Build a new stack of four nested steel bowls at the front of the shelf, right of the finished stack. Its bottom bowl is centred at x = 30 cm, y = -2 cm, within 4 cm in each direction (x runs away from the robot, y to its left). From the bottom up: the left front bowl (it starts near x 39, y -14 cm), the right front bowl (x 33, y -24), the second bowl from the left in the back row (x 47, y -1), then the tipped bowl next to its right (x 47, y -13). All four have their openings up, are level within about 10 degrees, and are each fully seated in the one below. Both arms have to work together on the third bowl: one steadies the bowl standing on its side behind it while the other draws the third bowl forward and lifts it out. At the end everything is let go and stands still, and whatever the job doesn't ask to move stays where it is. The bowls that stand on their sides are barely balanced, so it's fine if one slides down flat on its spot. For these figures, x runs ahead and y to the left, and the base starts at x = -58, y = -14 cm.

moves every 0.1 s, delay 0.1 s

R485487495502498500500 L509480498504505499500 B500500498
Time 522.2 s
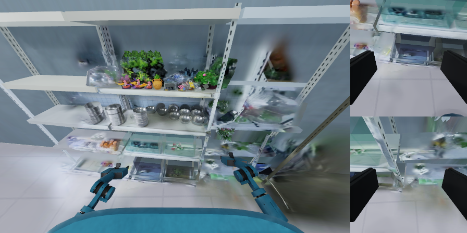C536 R606697385499569572600506496072e613656255 L400710368498569573600500503072e396659237 E500536

R470475490503496500500 L516460498508510499500
R465471488503495500500e507500493 L518454497509511499500
R464470488503495500500e513499495 L519454496508511499500
R465471488504495499493 L518455496508510499500
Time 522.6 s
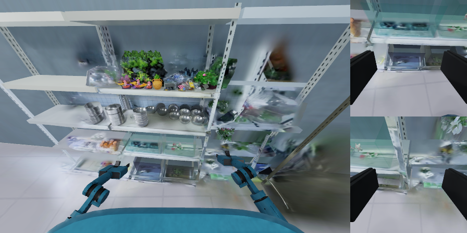C536 R592685381493565576600506503072e613657253 L408691367511560580599497489072e388657232 E500536

R466472488504496499493 L518453497509511499500
R465472488503495500495e505499501 L520454496509511499500
R464471488503495500500e509498505 L521452496509511499500
R467470488504495499500 L522452495509512499500e351418565
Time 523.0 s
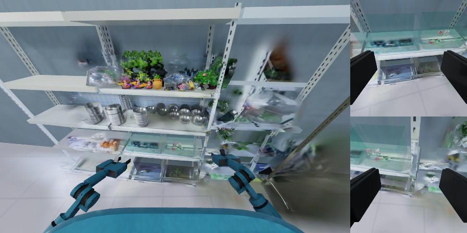C536 R579674376489561578599505510066e612657252 L415674365523550584597495477072e375652233 E500536

R464470488504495500500 L525449491510516501500e358392587
R464470488504496500494 L528447487511517500500e392387589
R465470489504496500494e494498510 L527446485510517500500e425391582
R464470488504495500495e496498513 L524448487509516500500e453407567
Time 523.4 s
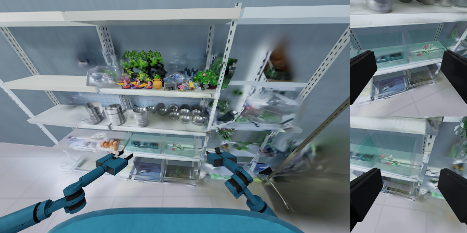C536 R565661371484557581599504517062e609656253 L426656364537538585592494462072e337626255 E500536

R465470489504495499500 L520455491509513500500e482447528
R465470489503495500495 L518459496508510499500
R464468487503495500500 L521460495506510497500
R466469488504496500500 L522458495506510497500
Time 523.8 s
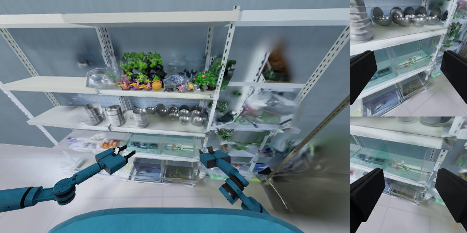C536 R545653362480553583597502523056e599657251 L430641357554527579583497444072e320606269 E500536

R465469489504495500500e489488510 L523457496507510498500
R464468487503495500495e491484512 L524455495507510497500
R465467488504495500495 L524455495507510497500
R479481493502497500500 L513474498505505499500
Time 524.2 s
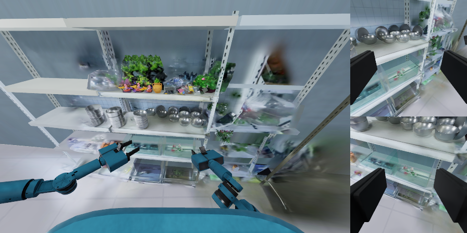C535 R532642360471548583595501533052e598655259 L446624356568515572573497432072e325602274 E500536

R495495499 L502494501
Re499501504
Re499503504
Re498503504
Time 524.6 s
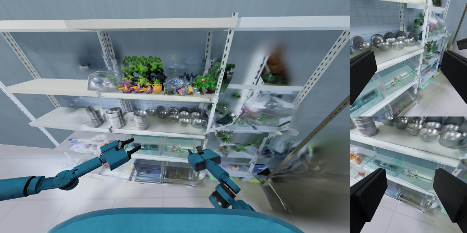C535 R528641359471547584595501532052e593655258 L445623356569514571571498430072e322601277 E500536

B504502500
B509505499
B513507499
B517508499
B518509499
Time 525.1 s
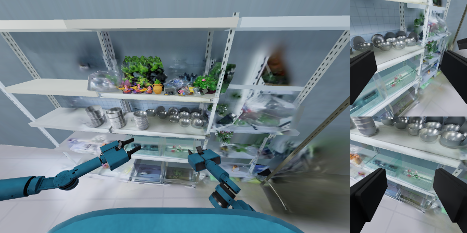C536 R525645356472547584595501531052e588658254 L442626354570514570570499429072e318605276 E500536

B518509499
B518509499
B517509499
B517509499
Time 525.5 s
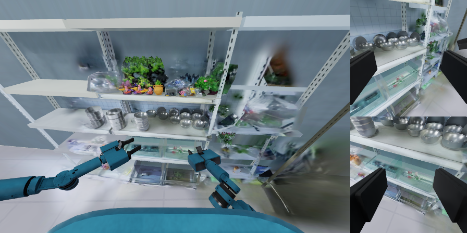C536 R528641357472547584595501531052e592655256 L445623355570514570571499429072e322601277 E500536

B517508499
B517508499
B518508499
B518509499
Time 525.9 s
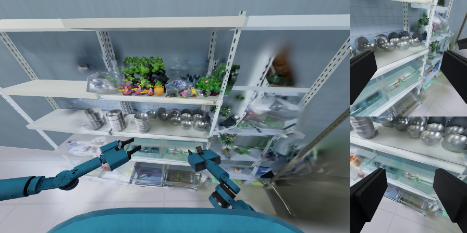C536 R524643358471547584595501532052e589656258 L441624356570514570571499430072e318603277 E500536

B518509499
B518509499
B517509499
B517509499
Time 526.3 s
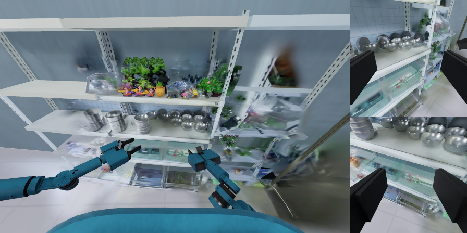C536 R528641359472547584595501532052e593655258 L445623356570514570571499430072e322601277 E500536

B517509499
B517509499
B518509499
B518509499
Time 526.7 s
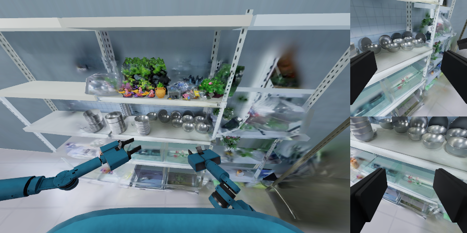C535 R525640359471547583595501532052e590654258 L442621356569514571571499430072e320600277 E500536

B518509498
B518509498
B517508499
B517508499
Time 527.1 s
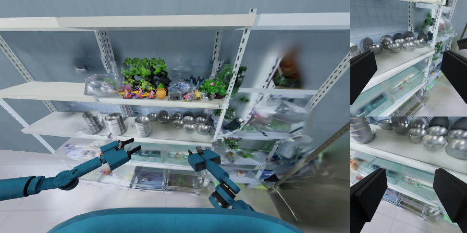C535 R526641354472547584595501531052e590654253 L443622352570514570571499429072e320600273 E500536

B517508499
B518509499
B518509499
B518509499
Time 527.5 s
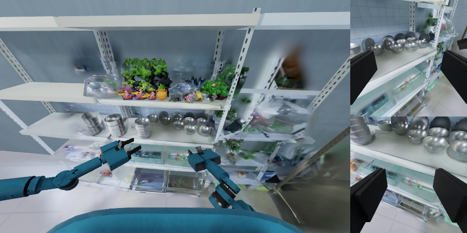C536 R529644358472547584595501531052e593658256 L446625356570514570571499429072e322604278 E500536

B518509499
B517509498
B517509498
B517509499
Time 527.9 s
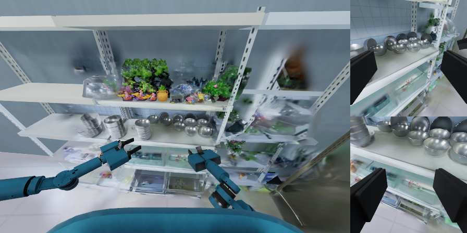C536 R529642359472547584595501531052e593655258 L446623357570514570571499429072e323602279 E500536

B517509499
B518509499
B518509499
B518509499
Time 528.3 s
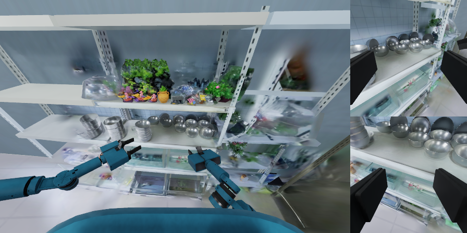C536 R529646362472547584595501532052e594659261 L446627360570514570571499430072e323605281 E500536

B518509499
B517508498
B517508499
B517508499
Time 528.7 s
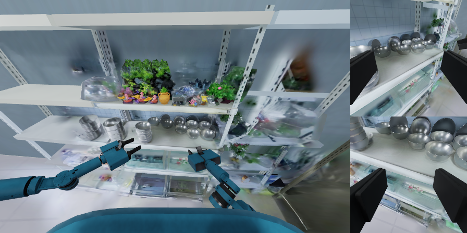C536 R528642358471547584595501532052e593655257 L445623355570514570571499430072e322602276 E500536

B517509499
B518509499
B518509499
B518509498
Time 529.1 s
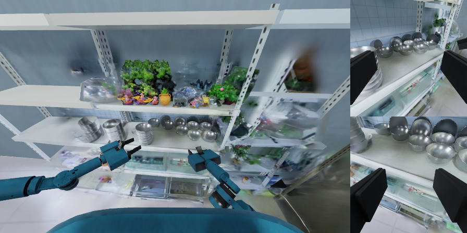C535 R526641360472547584595501532052e591654259 L443622358570514570571499430072e320601279 E500536

B518509498
B517509499
B517509499
B517509499
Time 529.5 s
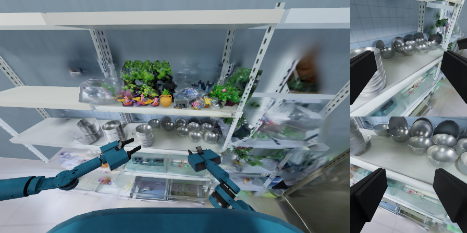C537 R527644354472547584595501532052e592658253 L444625351570514570571499430072e321604273 E500536

B517509499
B518509499
B518509499
B518508499
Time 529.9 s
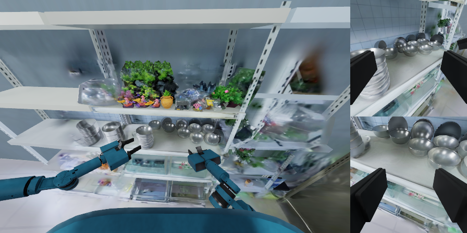C535 R527643357472547584595501531052e591656256 L444624356570514570571499429072e320603278 E500536

B518508498
B517508498
B517509499
B517509499
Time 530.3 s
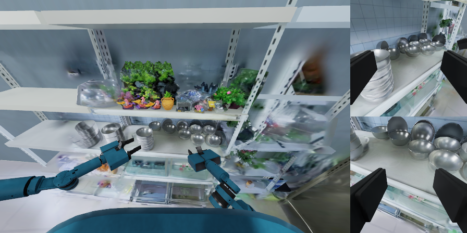C535 R524641361472547584595501531052e588655259 L441623359570514570571499429072e317601281 E500536

B518509499
B518509499
B518509499
B518509498
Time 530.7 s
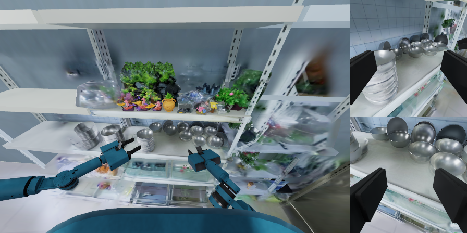C536 R524641358471547584595501532052e589655257 L441622355570514570571499430072e318601276 E500536

B517509499
B517509499
B517509499
B517509499
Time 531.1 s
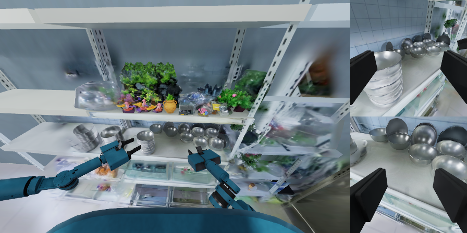C535 R529639358473547584595501530052e592653256 L446621357571514569570499429072e321599280 E500536

B518509499
B518509499
B518509499
B518509498
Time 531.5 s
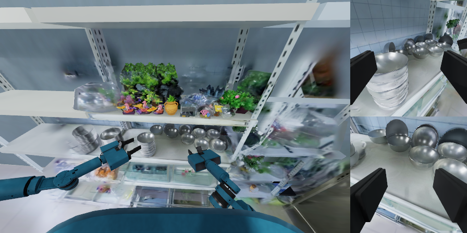C536 R528641358471547583595501532052e594655258 L446622356569514571572499430072e323601276 E500536

B517508498
B517508498
B517508499
B517509499
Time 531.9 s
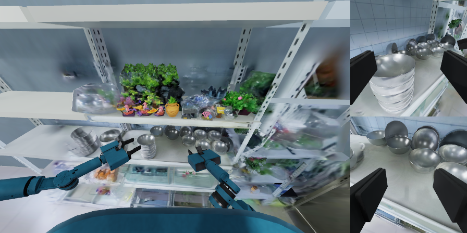C535 R528641360472547584595501531052e593654259 L446622358570514570571499429072e322601279 E500536

B518509499
B518509499
B513507499
B509505499
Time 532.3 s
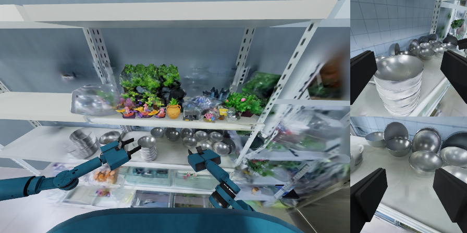C535 R526639358472547584595501531052e591652257 L444620356570514570571499429072e320599278 E500536

B504503500
hold
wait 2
R498502505500499499495
R497505510499497498495
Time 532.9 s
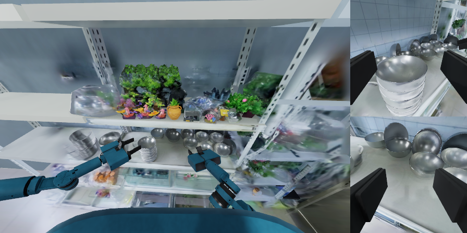C536 R528643359472547584595501532051e593656259 L445624356570514570571499430072e322603277 E500536

R498507511499496498500
R499505509499497498500e513495516
R499505509499497498500e514494518
R498505512500496498500
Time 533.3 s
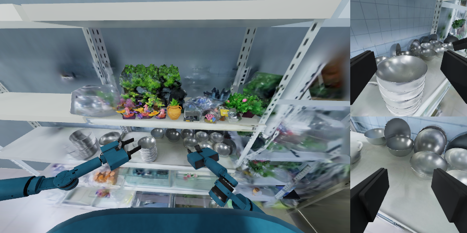C536 R527646363469549581593499537048e596655264 L445624356570514570571499430072e322603277 E500536

R498506512499496497500
R498504509499497498500
R498504510499497498493
R498506511499496498493e513492518
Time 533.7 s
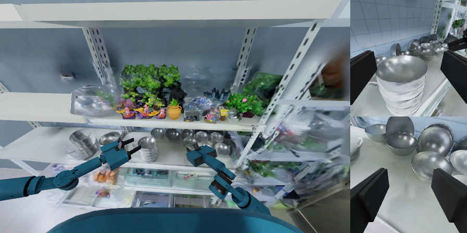C536 R525648367466552579591496542046e600653270 L445624356570514570571499430072e322603277 E500536

R498506512499496498500e516490520
R500505510500497498500
R499504509500497498495
R498506510499496498495
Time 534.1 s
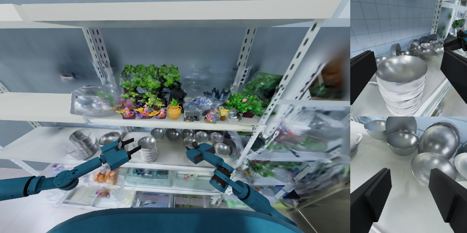C536 R524652372463554576588494547040e605649277 L445624357570514570571499430072e322603277 E500536

R497505512499496498500e512488520
R499505510499497498500e513488519
R500504510499497498500
R498505511499497498500
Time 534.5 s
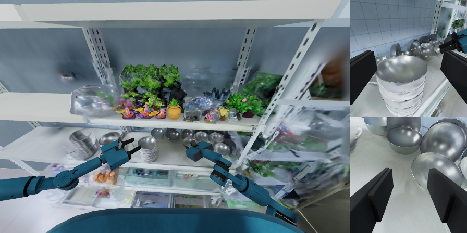C536 R523654376460556572585493552038e609646283 L445624356570514570571499430072e322603277 E500536

R498505511499497498500
R498505509499497498500e511486517
R498504509500497498493e513485518
R500503509500497498493
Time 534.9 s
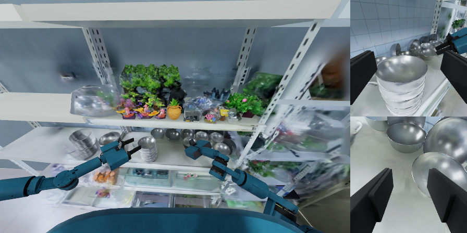C536 R522656380458558570582492556036e611642288 L445624356570514570571499430072e322603277 E500536

R500503508499498498500
R499503507499498499500
R498502506500498499500e508489512
R500502505500498499500e509487513
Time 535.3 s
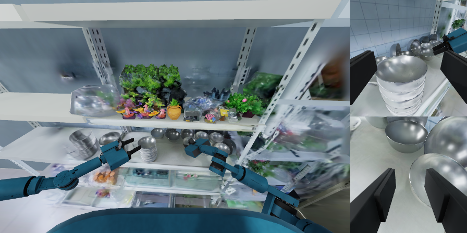C536 R521658383457560568580491559032e614639293 L445624356570514570571499430072e322603277 E500536

R501501504
R500502504500499499495
R499502504499499499495
R499501504499499499500e505490510
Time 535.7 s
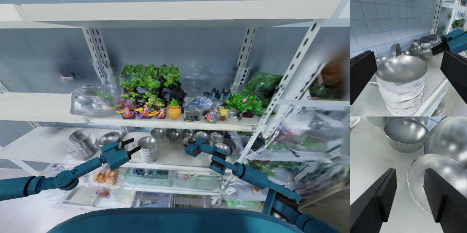C536 R521659385456560566579490561029e616636296 L445624356570514570571499430072e322603277 E500536

R499501503e506489509
R501501504500499499500
R500501503
R499500503500499499500
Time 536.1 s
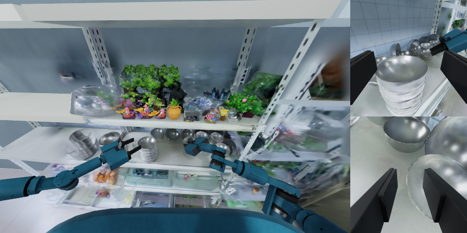C536 R521660386456561565578490562028e617633299 L445624356570514570571499430072e322603277 E500536

R499501502
R500500502
R500501502500499500500e506492506
R499501502e506491507
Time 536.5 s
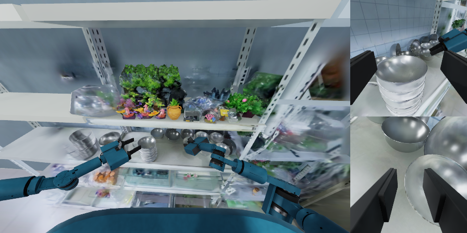C536 R520661387455562564577490563028e617632300 L445624356570514570571499430072e322603277 E500536

R501500503
R500500502500499499500
R500501502
R499501502
